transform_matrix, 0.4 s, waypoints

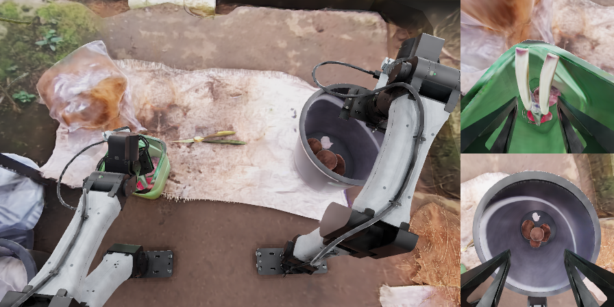R 313 -358 289, 25 -12 -96, -41 -91 1, 81. L 286 232 116, 54 21 -81, 32 -95 -2, 61. Camera 22 -28 850, 35 -3 -94, -2 -100 2
right matrix: 0.876 -0.411 0.252 0.313 -0.393 -0.912 -0.121 -0.358 0.280 0.007 -0.960 0.289; gripper: 0.081
left matrix: 0.775 0.322 0.543 0.286 0.249 -0.946 0.207 0.232 0.581 -0.025 -0.814 0.116; gripper: 0.061

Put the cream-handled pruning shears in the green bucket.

right matrix: 0.877 -0.410 0.251 0.313 -0.393 -0.912 -0.120 -0.358 0.278 0.006 -0.960 0.289; gripper: 0.082
left matrix: 0.731 0.341 0.591 0.295 0.262 -0.940 0.217 0.233 0.629 -0.004 -0.777 0.132; gripper: 0.062
